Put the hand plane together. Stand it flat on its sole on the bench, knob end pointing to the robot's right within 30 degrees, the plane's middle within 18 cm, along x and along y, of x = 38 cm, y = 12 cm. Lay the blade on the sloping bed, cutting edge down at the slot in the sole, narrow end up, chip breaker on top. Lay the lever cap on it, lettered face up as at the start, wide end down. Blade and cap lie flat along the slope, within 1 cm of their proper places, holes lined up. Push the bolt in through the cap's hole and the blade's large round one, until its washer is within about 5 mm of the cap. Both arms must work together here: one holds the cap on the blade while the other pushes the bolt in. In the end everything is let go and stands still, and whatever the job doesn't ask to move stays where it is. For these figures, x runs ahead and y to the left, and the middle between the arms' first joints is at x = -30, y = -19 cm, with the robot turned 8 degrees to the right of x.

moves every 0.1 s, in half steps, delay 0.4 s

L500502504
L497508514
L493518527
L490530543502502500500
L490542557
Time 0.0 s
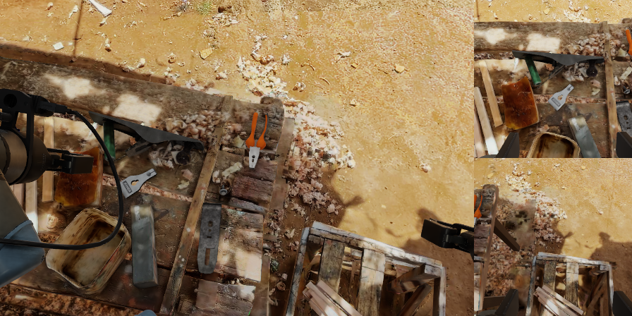C564 R584668295508588548598502480088 L422673330509589545598500480087

L491552569504502500500
L496564578504502500500
L500574582506502501500
L508584585506502501500
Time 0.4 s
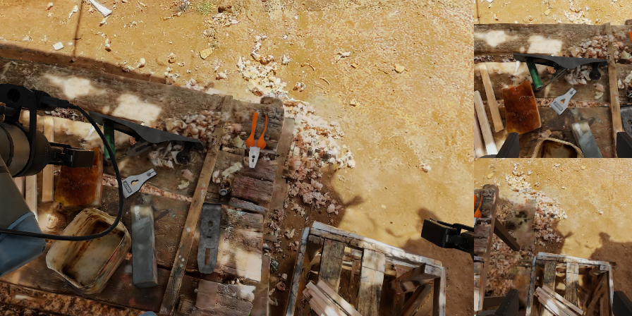C564 R584668295508588548598502480088 L421678337509588546598501479087

L516592586506502499500
L526600583506504499500
L534608578506504499500
L543612571508504499500
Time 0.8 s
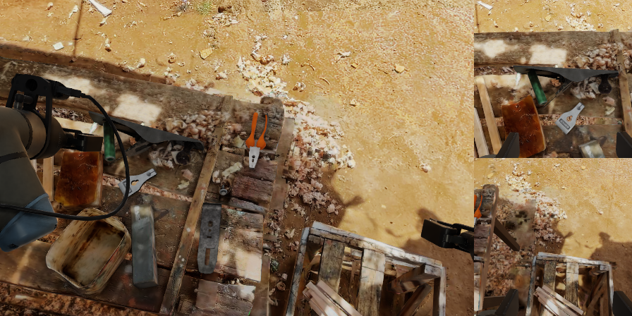C564 R584668295508588548598502480088 L421688349509587548598502478087

L550614561508502499500
L558616548508504499500
L563614536506504497500
L566612525506504497500
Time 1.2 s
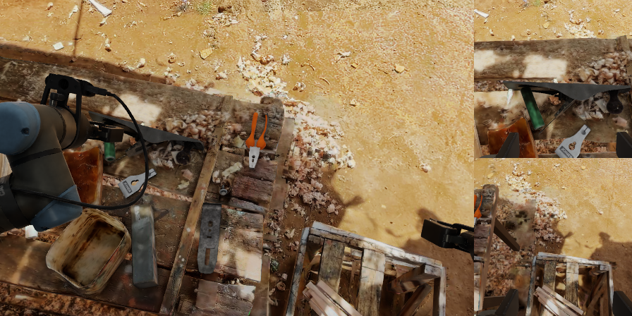C564 R584668295508588548598502480088 L425706364511585552597502476087

L569604515506502497500
L570598503506504497500
L567590495506504497500
L563582488506504497500
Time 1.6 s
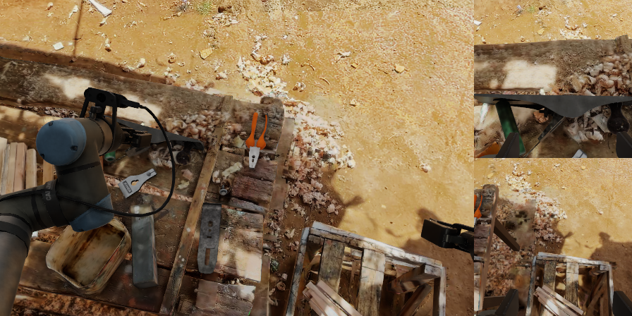C564 R584668295508588548598502480088 L435726373513582556597502474087

L558572484506502497500
L550562481504502496500
L542550478504502496500
L536540481
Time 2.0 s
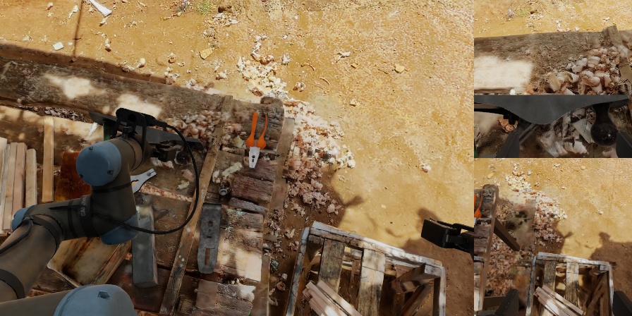C564 R584668295508588548598502480088 L448744374516579559596502472087

L526528484
L517518492500500498500
L507508495
L502502498
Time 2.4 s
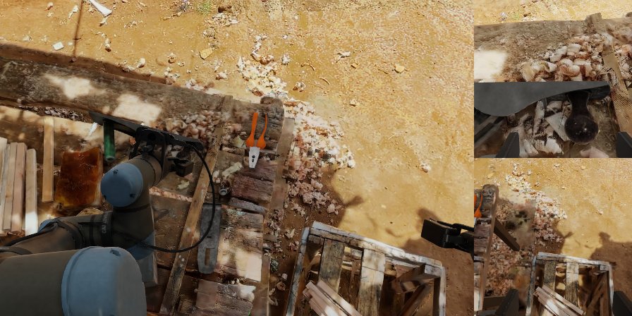C564 R584668295508588548598502480088 L456754370518577561596501471087

hold
hold
hold
L504508504500502500473
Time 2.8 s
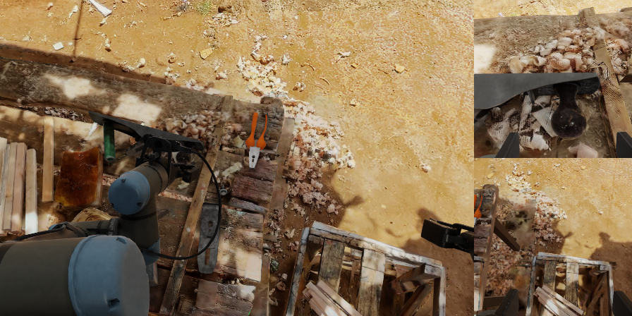C564 R584668295508588548598502480088 L459757369519577561596500471087

L507516511500502500473
L508522517500502500473
L508520519500500500488
L508520517
L508520517
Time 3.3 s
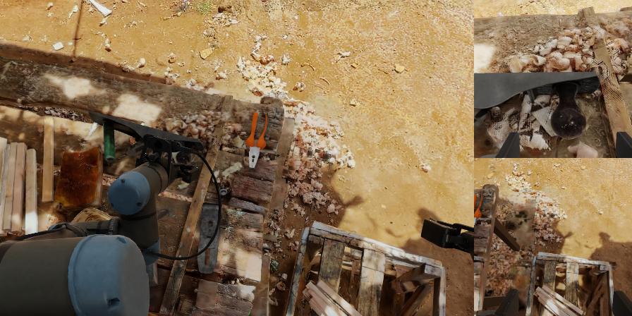C564 R584668295508588547598502480088 L460758369520577561595500470072

L508522517
L508520519
L507516513
L505510511
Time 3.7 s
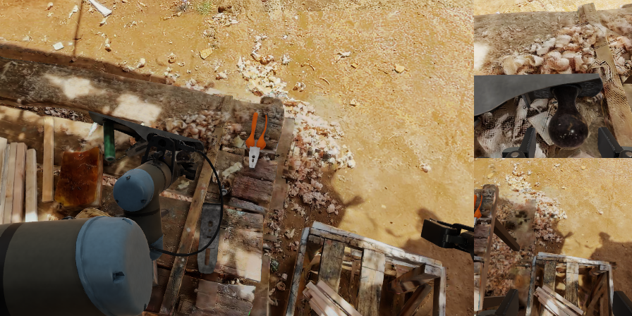C564 R584668295508588548598502480088 L461762372520577561595500470060

L502506504
L502502504
hold
hold
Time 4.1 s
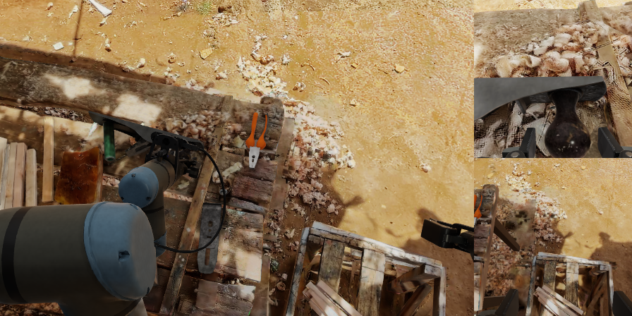C564 R584668295508588548598502480088 L462765374520577561595500470060

L500502502500500500474
L500502502500500500474
L500500502500500500475
L500500502500500500490
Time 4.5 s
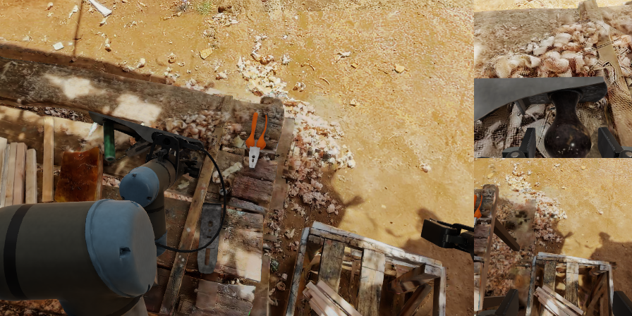C564 R584668295508588547598502480088 L462765375520577561595500470060

L500500502500500500492
L500500502500500500492
L500500500500500500492
hold
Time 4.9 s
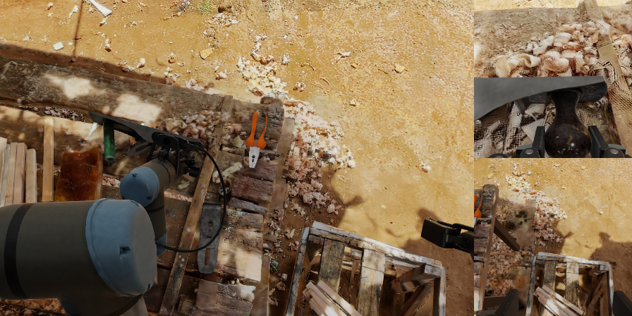C564 R584668295508588547598502480088 L462766375520577561595500470043

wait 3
L500498502496500502490
L500496502492500501490
L502492504483500504490
L501488506479500506490
L503482510471500511490
L503480512465500513490
L505480515460500514490
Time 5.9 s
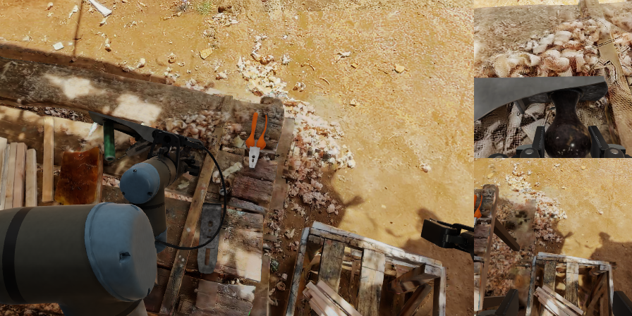C564 R584668295508588547598502480088 L462766375519579558595499470043

L505480515461500512490
L504482517461500512490
L504482517461500512490
L506486519460502514490
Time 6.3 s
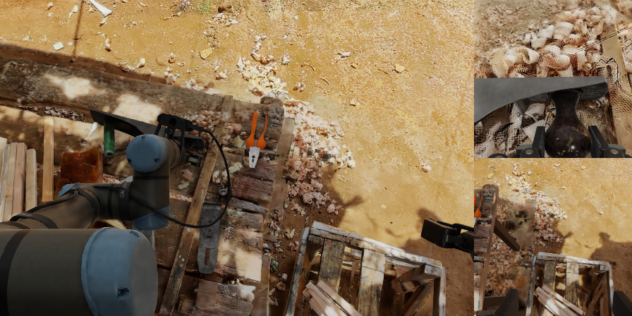C564 R584668295508588547598502480088 L463764376514590541595499470043

L506488517460502514490
L506490519461500512490
L504490519461500512490
L506492519461500512490
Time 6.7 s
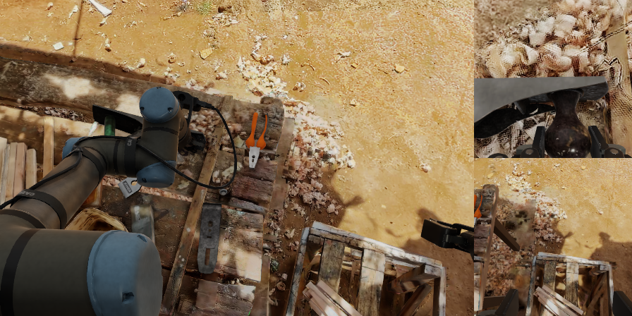C564 R584668295508588547598502480088 L463761378506598516595499470043

L506496517460500514490
L506496519462500514490
L504498517463500512490
L503498512475500508490
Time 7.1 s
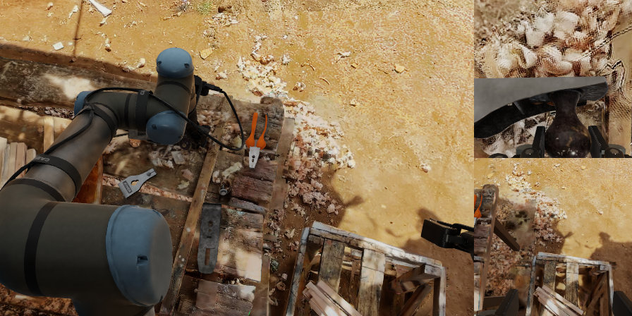C564 R584668295508588547598502480088 L464759381498600491595499470043

L505500511477500508490
L505500511479500508490
L505500515475500508490
L503500512479500506490
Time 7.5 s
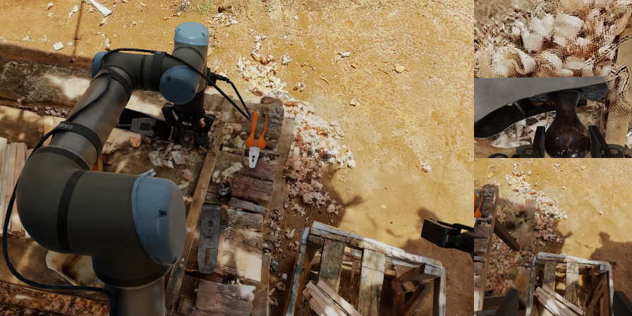C564 R584668295508588547598502480088 L465759384490594468595500470043

L503502510483500506490
L503502508485500505490
L503502508487500505490
L501502506490500503490
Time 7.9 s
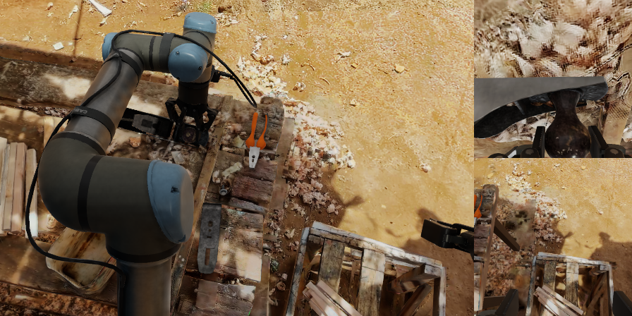C564 R584668295508588547598502480088 L466759386486587454595499470043

L501502506494500503490
L502502504
L501502506496500502490
L501502506
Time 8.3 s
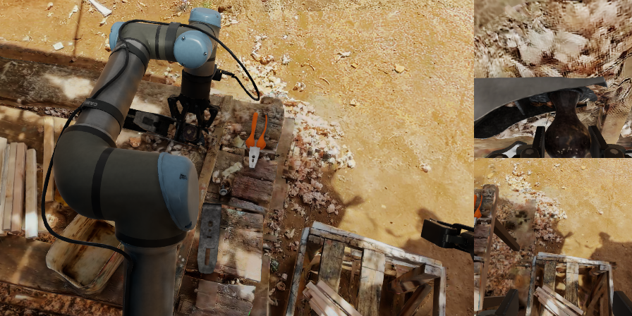C564 R584668295508588547598502480088 L466759388484583447595500470043

L503504506496500502490
L502504504
L504504504496500502490
L502504504
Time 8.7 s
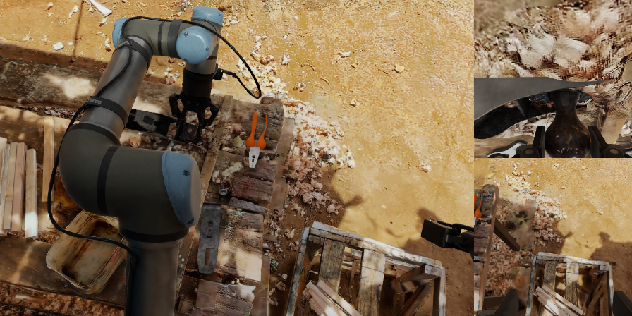C564 R584668295508588547598502480088 L467759388483582445595500470043

L502504504
L502504504
L502504504
L504504504
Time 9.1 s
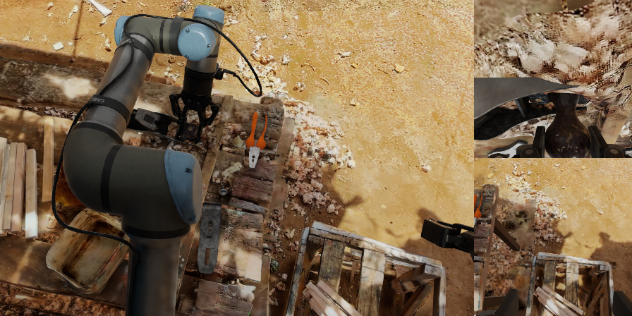C564 R584668295508588547598502480088 L467760389482580443595500470043

L502504504
L502504502
L502504502
hold
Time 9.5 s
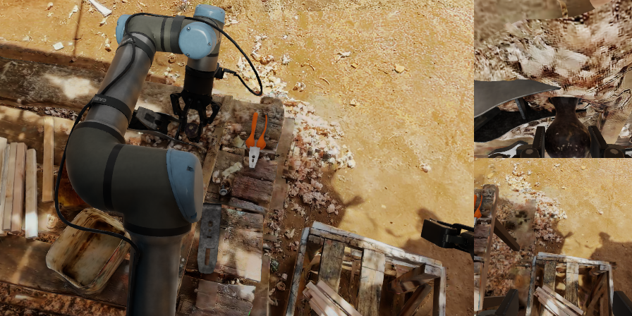C564 R584668295508588547598502480088 L467760390482580443595500470043

hold
hold
hold
hold
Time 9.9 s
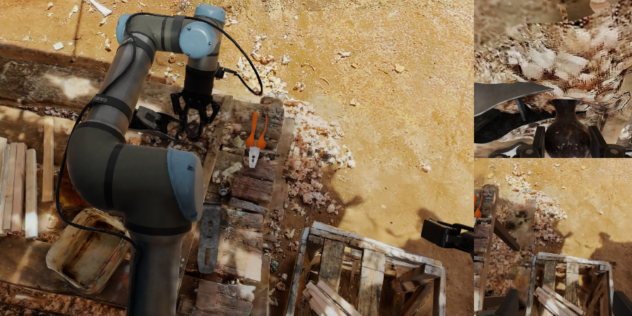C564 R584668295508588547598502480088 L467760391482580443595500470043

hold
hold
L496500500
L490500501
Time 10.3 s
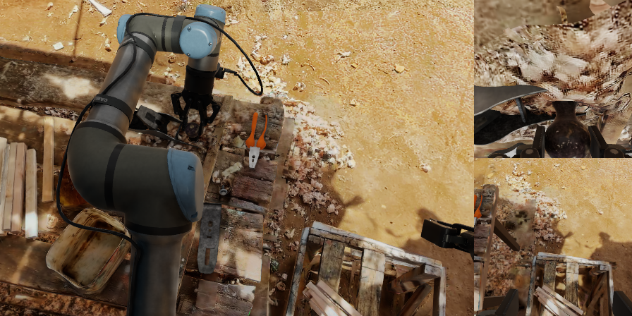C564 R584668295508588547598502480088 L467761391482580443595500470043

L482500502
L473498505
L465498507
L463498508
L473498505
L473498505
L471498505
L473498505
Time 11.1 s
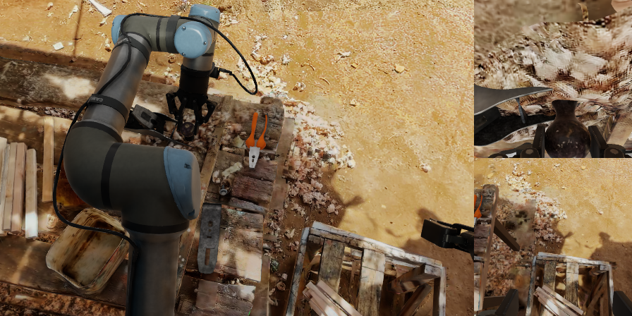C564 R584668295508588547598502480088 L462761391482580442595500470043

L473498505
L471498505
L473498505
L473498507
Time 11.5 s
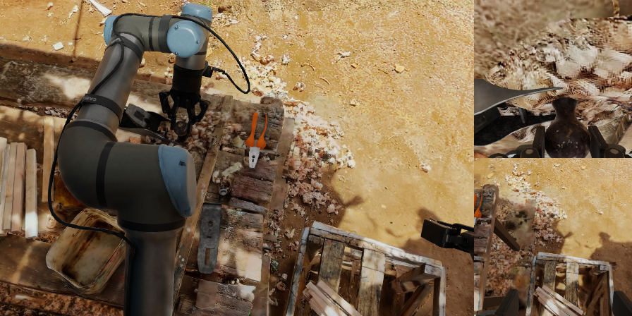C564 R584668295508588547598502480088 L459761392482580442595500470043

L473498507
L473498505
L473498505
L471498505
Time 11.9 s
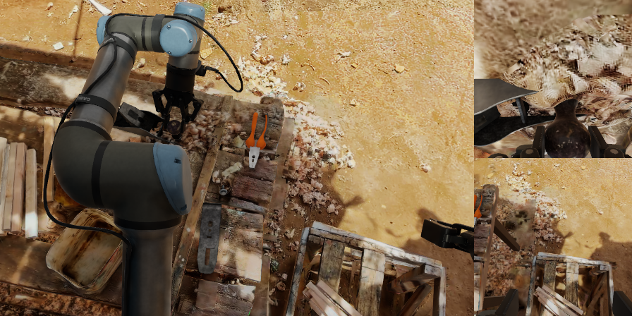C564 R584668295508588547598502480088 L455761393482580442596500470043

L473498505
L475498506
L475498506
L469500507
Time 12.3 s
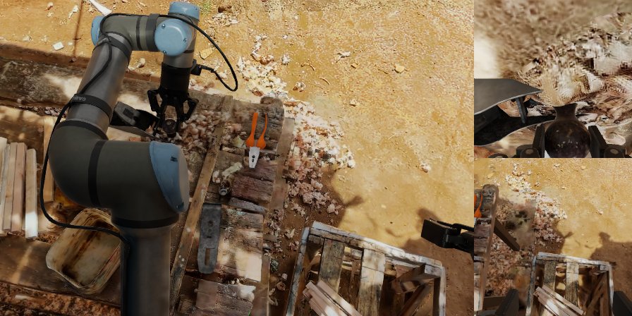C564 R584668295508588547598502480088 L451761394482580443595500470043

L471500505
L480500504
L482502502
L488502503
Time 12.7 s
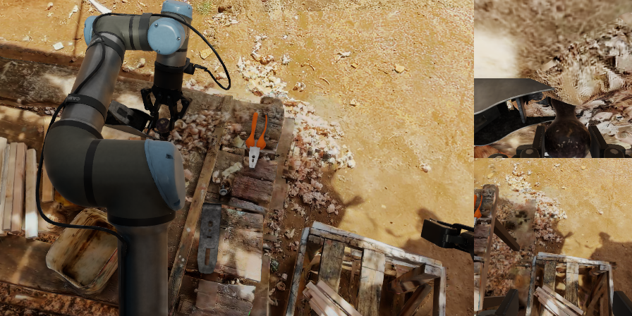C564 R584668295508588547598502480088 L446761395482580443596500470043

L492502501
L500500500
hold
L502498500
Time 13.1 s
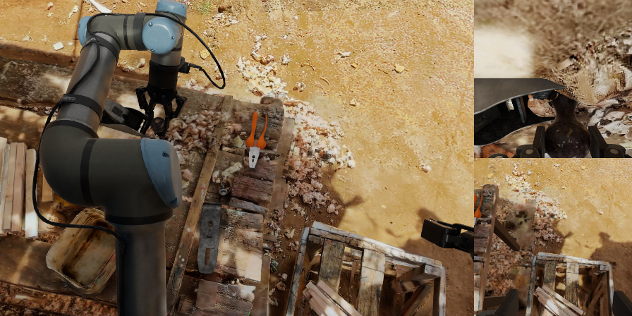C564 R584668295508588547598502480088 L443761395482580443595500470043

hold
L502498500500500500520
L500498500500500500520
L500498500500500500520
L500500500500500500511
hold
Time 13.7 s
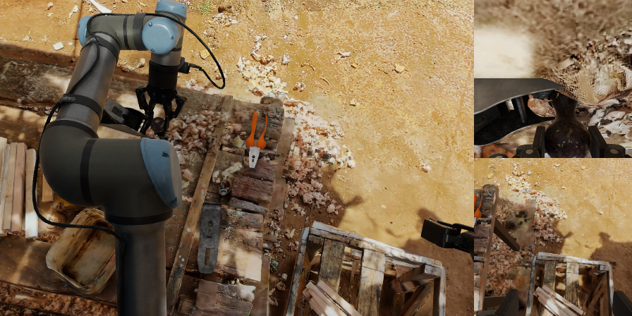C564 R584668295508588547598502480088 L444761395482580443595500470043

hold
hold
hold
hold
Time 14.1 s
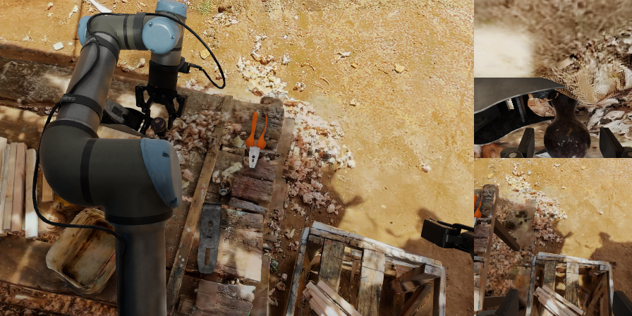C564 R584668295508588547598502480088 L444761395482580442595500470063

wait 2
L500482498512496497500
L503466494524492496500
L503448490533488493500
L503446490535488493500
L501446490535488493500
L501446490535488493500
L501462494520492496500
L500482496508496499500
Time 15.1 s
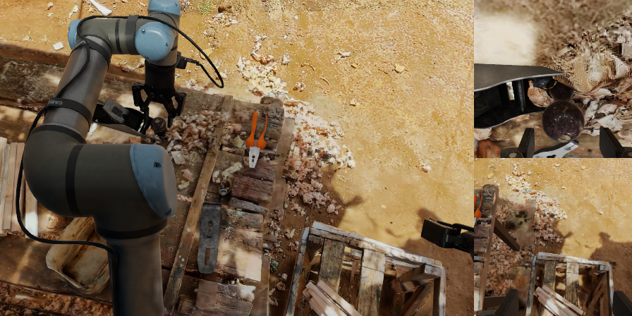C564 R584668295508588547598502480088 L444755394487588454597501475063

hold
hold
hold
hold
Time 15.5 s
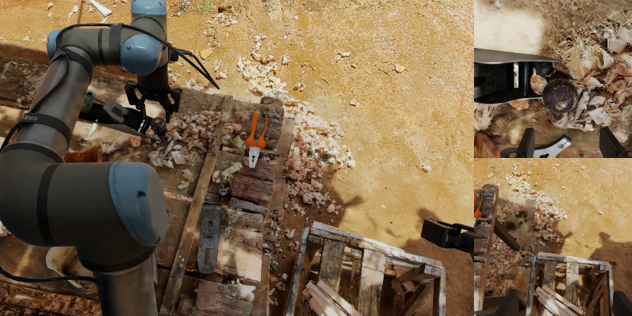C564 R584668295508588547598502480088 L445747393493595469598502481063

L504500496
L516500485504500500500
L531502467506498501500
L550500447510496501500
L561502430512496501500
L571504411514496499500
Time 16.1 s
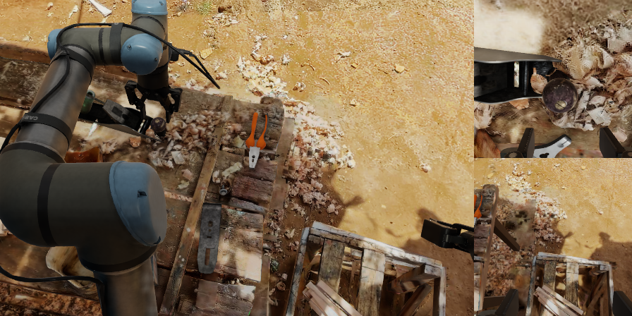C564 R584668295508588547598502480088 L445747392492595469598502482063

L575508393516496500500
L577512377518494498500
L574518365518494498500
L569522356519494496500
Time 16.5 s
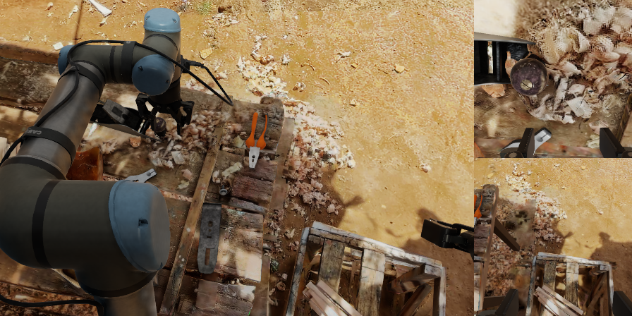C564 R584668295508588547598502480088 L454748383492596474599504484063

L561526349517494496500
L551528348517494496500
L541530351515494495500
L532530362515496495500
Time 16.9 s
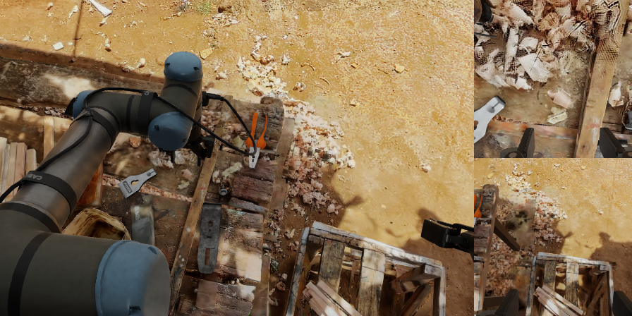C564 R584668295508588547598502480088 L467751360494599484599504487063

L524528376513496495500
L516524397511498495500
L510518421507498495500
L505512452
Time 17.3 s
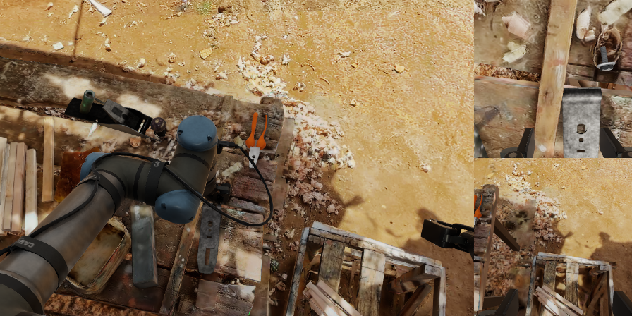C564 R584668295508588547598502480088 L476757333497600494600503491063

L502504478
L500500496
hold
hold
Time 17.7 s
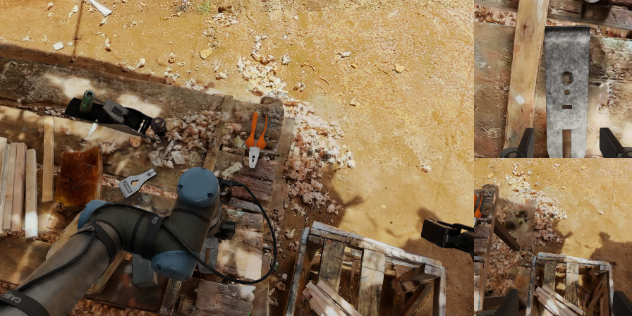C564 R584668295508588547598502480088 L479761315500600499600500493063

hold
L503510494502500500493
L503522488502502500493
L503522488500502500494
L501522490
L499524490
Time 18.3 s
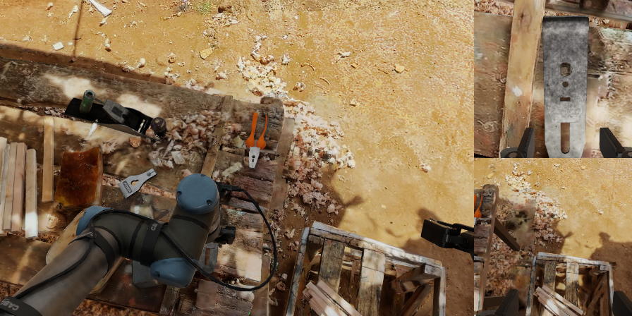C564 R584668295508588547598502480088 L479762314500600500600500493063

L499520490
L499520492
L501520494
L500524496
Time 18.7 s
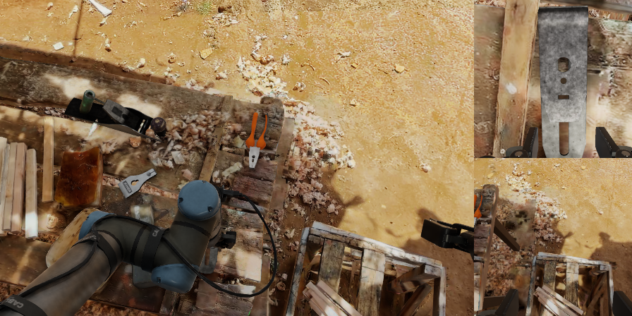C564 R584668295508588547598502480088 L479765312500600500600500492056

L500520498
L502514502
L500510502
L503506510
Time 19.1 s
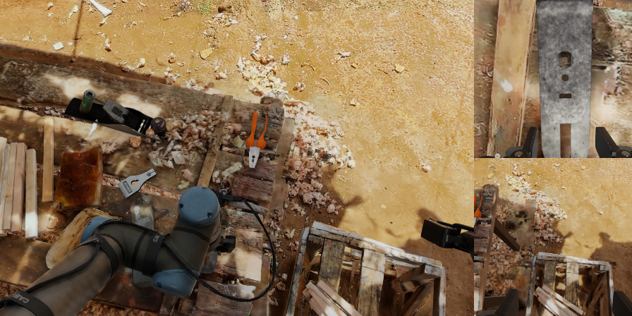C564 R584668295508588547598502480088 L479769311500600500600500492056

L504502519
L507500527
L507500531
L507500531
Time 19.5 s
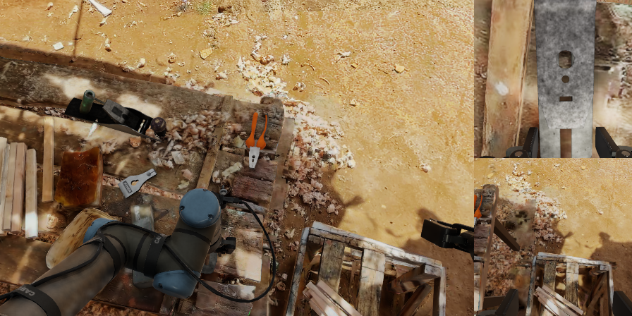C564 R584668295508588547598502480088 L479771311500600500600500492056

L507500531
L507500531
L507500531
L505500527
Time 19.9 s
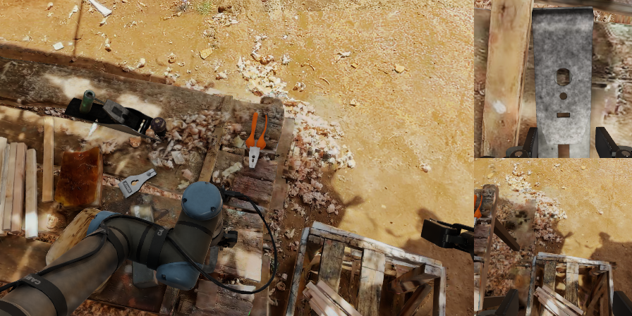C564 R584668295508588547598502480088 L481772316500600500600500492056

L504500520
L503500512
L501500508
L502500504
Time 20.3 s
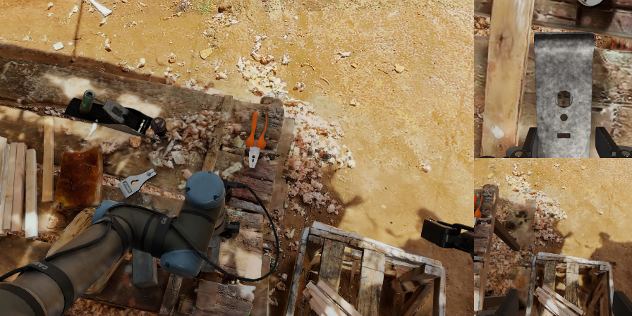C564 R584668295508588547598502480088 L482772321500600500600500492056

hold
L500500502500500500488
L500500502500500500488
L500500500500500500488
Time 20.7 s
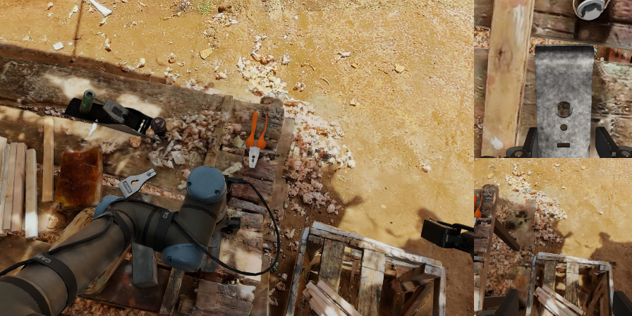C564 R584668295508588547598502480088 L482771323500600500600500492056

L500500500500500500495
L500500500500500500495
L500500500500500500495
hold
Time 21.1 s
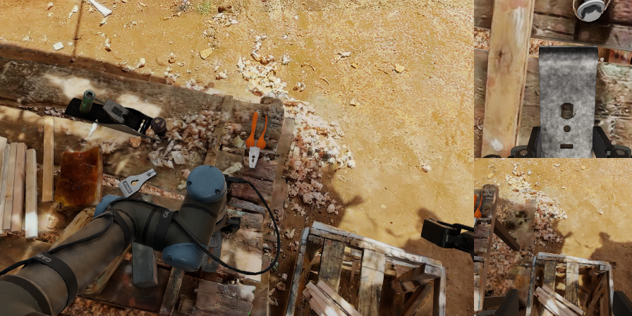C564 R584668295508588547598502480088 L482771323500600500600500492050

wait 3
L498470504
L495438506500502502490
L479406528497512506490
L465400547495522510490
L451396564493528511490
L451396564493528511490
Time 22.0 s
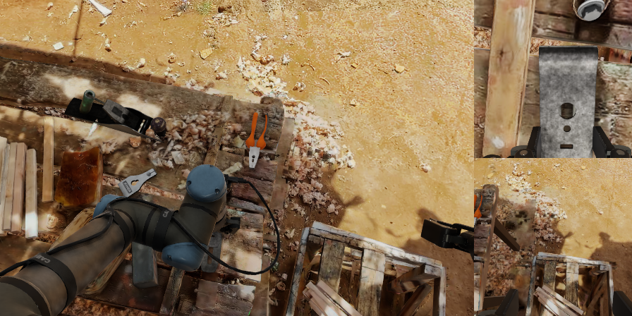C564 R584668295508588547598502480088 L482767323500600499600500492050

L449398563493530511490
L449398563493530511490
L466434541495520508490
L486470519498508504490
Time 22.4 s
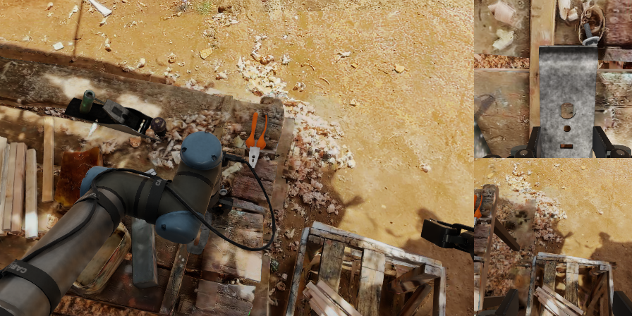C564 R584668295508588547598502480088 L476751331494600496598505479050

hold
hold
hold
hold
